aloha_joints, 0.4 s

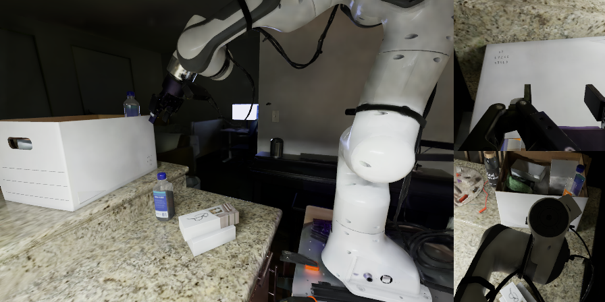R joints 0 -13 4 -128 7 152 -6, 621 45 365, 58 6 -81, -10 100 1, 61. Camera 109 525 407, 44 -87 -24, -89 -45 -2
[-0.005, -0.218, 0.067, -2.242, 0.114, 2.649, -0.097, 0.69]

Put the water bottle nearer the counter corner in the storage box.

[0.018, -0.276, 0.088, -2.414, 0.127, 2.763, -0.091, 0.69]
